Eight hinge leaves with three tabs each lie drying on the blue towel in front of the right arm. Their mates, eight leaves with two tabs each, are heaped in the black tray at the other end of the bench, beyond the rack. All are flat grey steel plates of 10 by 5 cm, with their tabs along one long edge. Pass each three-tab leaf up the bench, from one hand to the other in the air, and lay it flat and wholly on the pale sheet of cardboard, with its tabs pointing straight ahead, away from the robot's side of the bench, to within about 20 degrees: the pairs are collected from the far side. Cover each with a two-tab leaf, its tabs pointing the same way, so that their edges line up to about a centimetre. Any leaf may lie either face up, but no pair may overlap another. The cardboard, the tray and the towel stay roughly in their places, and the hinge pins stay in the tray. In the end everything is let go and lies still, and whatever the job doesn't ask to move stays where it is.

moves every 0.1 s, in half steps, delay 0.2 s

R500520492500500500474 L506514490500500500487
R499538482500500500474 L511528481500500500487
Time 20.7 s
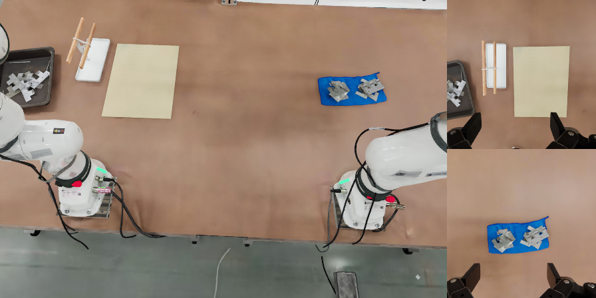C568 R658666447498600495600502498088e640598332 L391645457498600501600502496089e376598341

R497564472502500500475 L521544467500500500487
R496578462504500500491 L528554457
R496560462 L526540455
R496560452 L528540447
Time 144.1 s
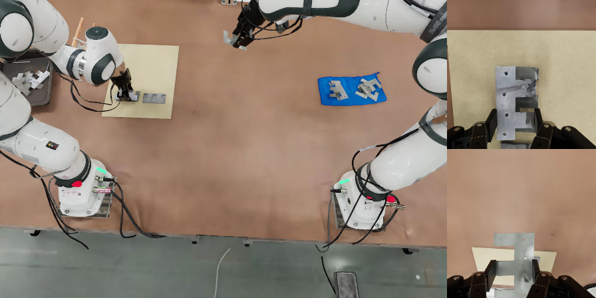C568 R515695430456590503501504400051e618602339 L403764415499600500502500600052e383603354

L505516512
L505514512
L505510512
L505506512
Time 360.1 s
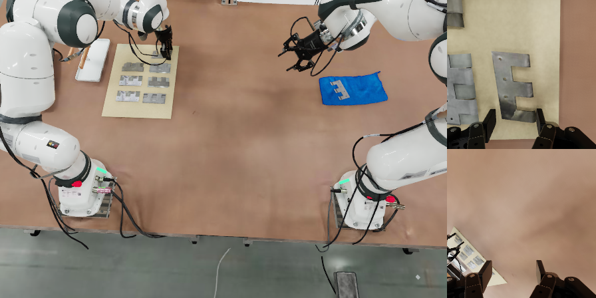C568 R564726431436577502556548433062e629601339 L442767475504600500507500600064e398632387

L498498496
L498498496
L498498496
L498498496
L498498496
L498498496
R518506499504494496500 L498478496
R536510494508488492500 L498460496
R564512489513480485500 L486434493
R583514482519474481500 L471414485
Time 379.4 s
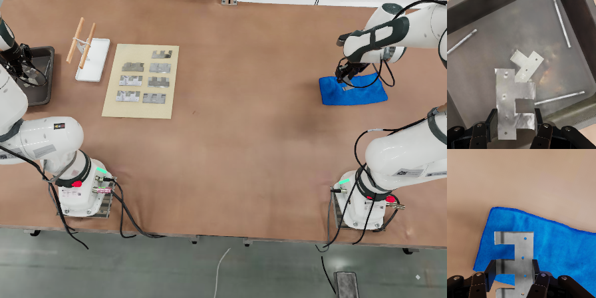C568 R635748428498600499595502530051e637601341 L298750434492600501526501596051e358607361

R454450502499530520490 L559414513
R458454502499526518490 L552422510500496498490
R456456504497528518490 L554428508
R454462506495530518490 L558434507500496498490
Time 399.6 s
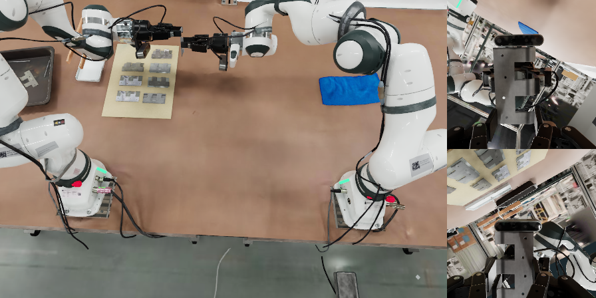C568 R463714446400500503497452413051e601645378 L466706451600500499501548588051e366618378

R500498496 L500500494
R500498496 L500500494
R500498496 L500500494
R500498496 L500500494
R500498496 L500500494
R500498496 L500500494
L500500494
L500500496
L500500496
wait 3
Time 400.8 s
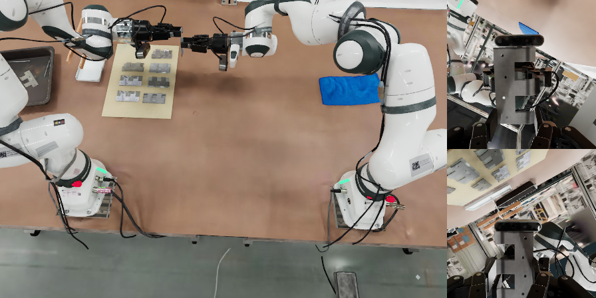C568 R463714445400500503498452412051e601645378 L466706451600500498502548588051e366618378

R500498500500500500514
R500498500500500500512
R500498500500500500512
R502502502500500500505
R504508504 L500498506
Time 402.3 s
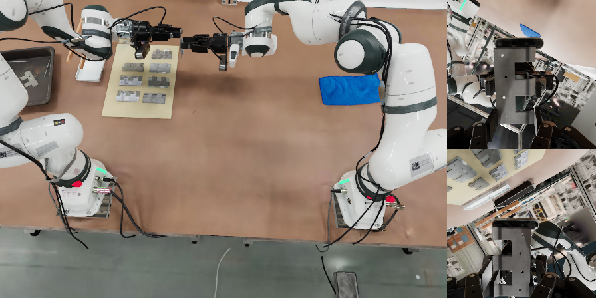C568 R464713445400500502498452412062e601643378 L464706451600500498502548588051e365617378

R554502500500500490500 L424516507516502545490
R558500497499498484500 L428520509518504553490
R564500495499498476500 L434524511519504557490
R570502493499498470500 L437528515519504559490
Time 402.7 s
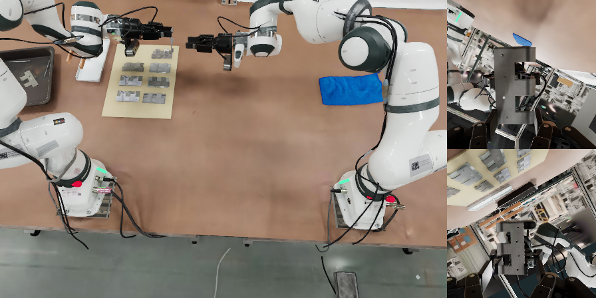C568 R471714446400503503496452412062e605639377 L452710454598517498495542591051e365614374

R574504491496498466500 L441536519519506559490
R576502491496498464500 L443538521519506557490
R578502491494498464500 L445540526518508555490
R578502493494498464500 L445538532518508555490
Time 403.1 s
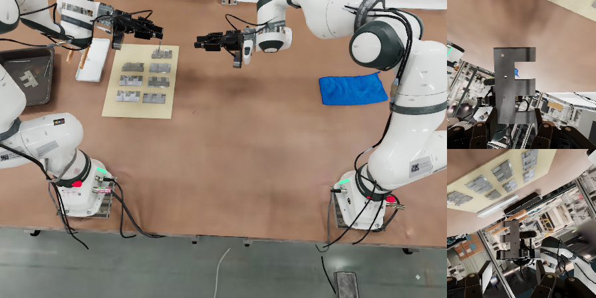C568 R480714446401516503490454412062e608631373 L443717457590543498487532594051e367610369

R576502495494500466500 L448538536518510555490
R576502497494500466500 L448536540518510555490
R576500497494500466500 L448536540518510553490
R576500497494502466500 L448534542518510553490
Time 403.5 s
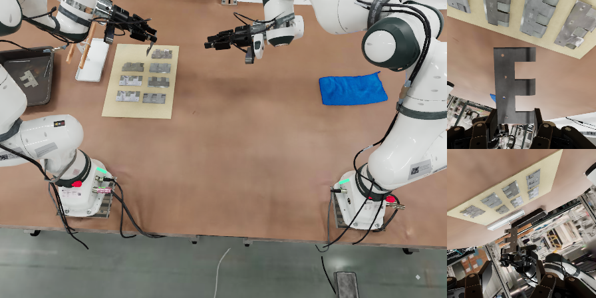C568 R490714445404529502484455412062e611624369 L435724460578563497485523596051e370609368

R574496499496502466500 L448536542516512551490
R574496499496502466500 L448536544516512551490
R572494499496502466500 L450538546514512551490
R572494499496502466500 L454544548514514551490
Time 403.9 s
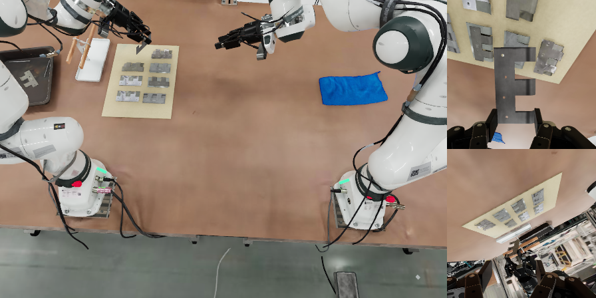C568 R500714444410544501478458412062e613617363 L427730464558581497487513598051e372610369

R570494499496504466500 L458550550514514549490
R568494501496504466500 L462556552512516550490
R568492501498504466500 L466562552512516550490
R566492501498504466500 L468562551510516550490
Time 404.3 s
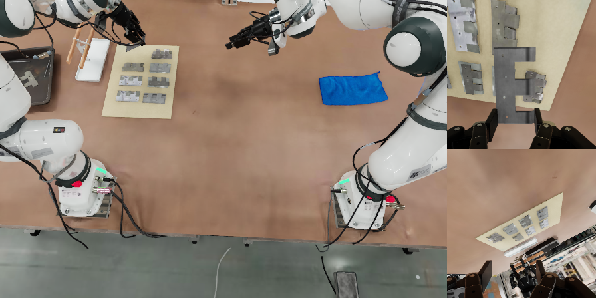C568 R511714444418557500472461412062e616612358 L418738468535594498492505600051e376611371

R566490503499504468500 L474566549510516548490
R566490503499506468500 L478566547510516548490
R566488505501506468500 L486570543510514536490
R564488503501504468500 L494574538507510524490
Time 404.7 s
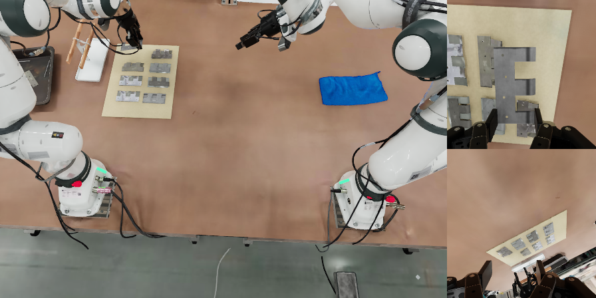C568 R522713443427569500467465412062e618609353 L412748471510599498499502600051e381616376

R560488503501504470500 L498572534507506512490
R556486503499504472500 L497566530506504508490
R552486504499504474500 L497552530506504506490
R548486504499504476500 L501538528506504504490
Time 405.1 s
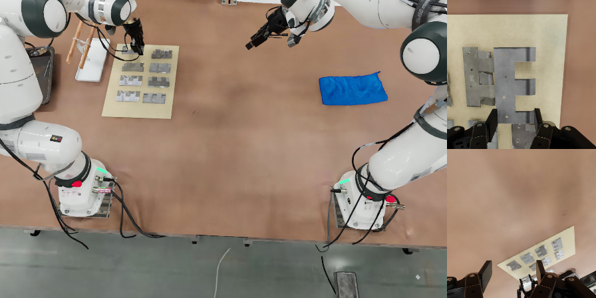C568 R532713443438578501462470412062e619606348 L411760472502600498501502600051e385621382

R534488504499504482500 L505518528508504504490
R528488503499504484500 L505508528508504504490
R524490503499504484500 L505504526508504504490
R522488505499504486500 L505502524506504504490
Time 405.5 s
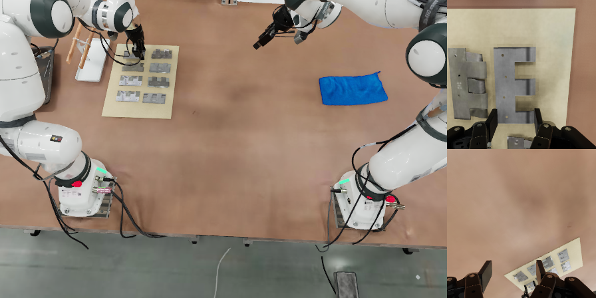C568 R538712443445584501459474413062e621604346 L411765473502600498501502600051e385625385

R516488505499502488500 L503502524506504504490
R516486505499502488500 L503502524506504504490
R518488507499504488500 L503502524506504504490
R518486507499504488500 L505502524506504504490
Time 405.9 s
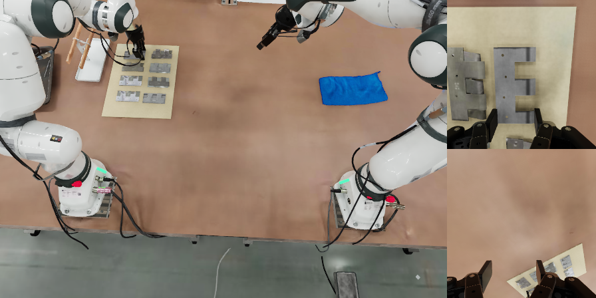C568 R542713443449586500458475413062e621604345 L411766473502600498501502600051e385625385

R516486507499504488500 L505502524508504504490
R512486507500504490500 L505500524508504504490
R506488508502504492500 L505500522508504504490
R500488508502504494500 L505498522506504504490
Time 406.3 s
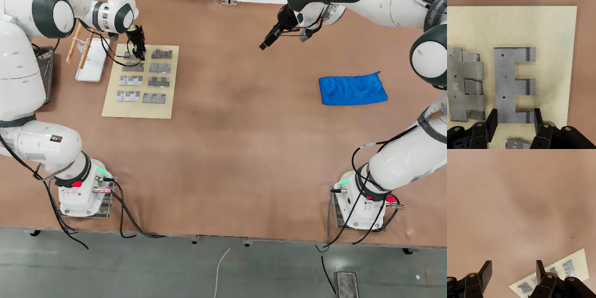C568 R545712443452588500457476413062e622604344 L411766473502600498501502600051e385626385

R500488508502504494500 L503498522506504504490
R500488508502504494500 L503498522506504504490
R500488510502504494500 L503498522506504504490
R500488510502504494500 L503498522506504504490
R500488510502504496500 L503498522506504504490
R498488510502504496500 L505500520506504504490
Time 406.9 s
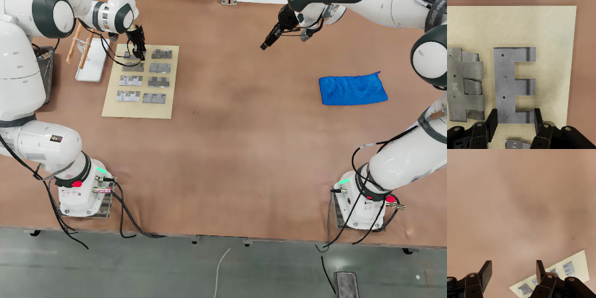C568 R545712442453588500457477413062e622603344 L411766474502600499502501600051e386626385

R498488510502504496500 L505500514
R498488510502504496500 L504502506
R498488510502504496500
R498488510502504496500
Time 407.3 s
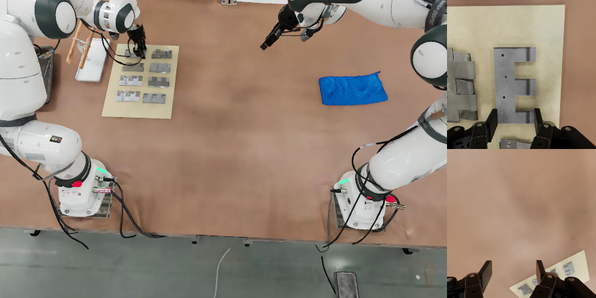C568 R545712442453588500457477413062e622603344 L412767475501600501503499600051e386626386

R498488510
R496490510
R496494508
R496498508
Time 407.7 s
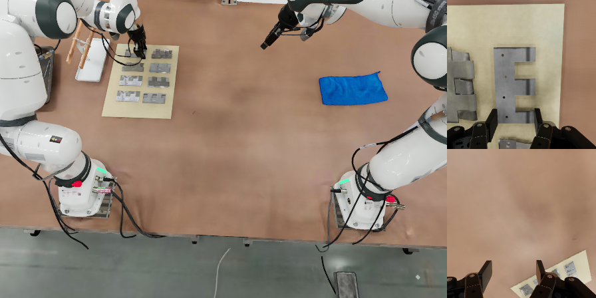C568 R545711442454589501456478413062e622603343 L412767476500600501503499600051e387626386

R498502508
R498502508
R498502508
R496502508
R496502508
R496502508
R496502508
R496502508
R496502508
R496504506
R498506506
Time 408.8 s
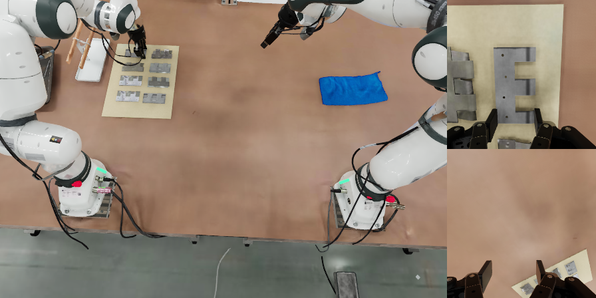C568 R545710443454589501455478413062e622603343 L412767476500600501503499600051e387626386

R498506504
R498506504
R498506504 L500498500500500500514
R498506504 L500498500500500500512
R498506504 L500498500500500500512
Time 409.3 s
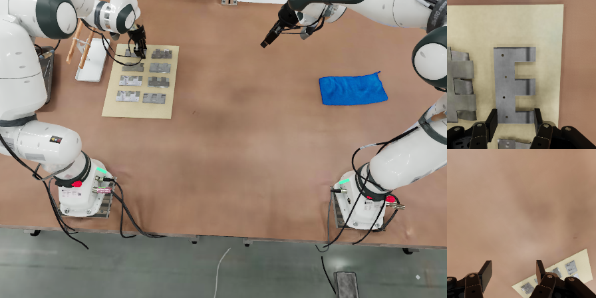C568 R545710443454589501455478413062e622603343 L412767476500600501503499600054e387626386

R498506504 L500498500500500500507
R498506504
R498506504
R498504504
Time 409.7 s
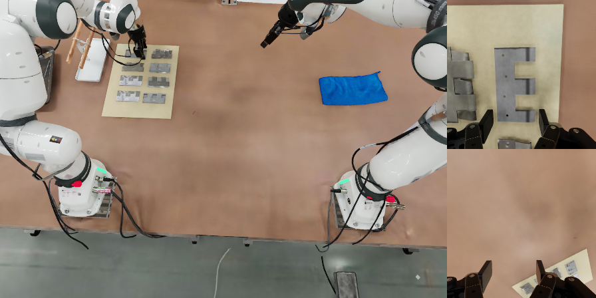C568 R545711443455589501455478413062e622603343 L412767476500600501503499600063e387626386

hold
hold
hold
hold
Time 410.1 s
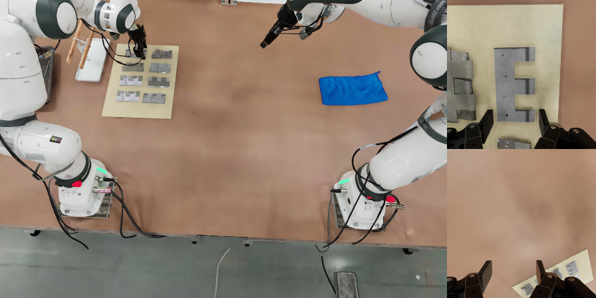C568 R544711444455589501455478413062e621603344 L412766476500600502503498600063e387626385

L498480498
L498460498
L488432493500504500500
L475410483498510500500
L451394468496516502500
L430390455496522500500
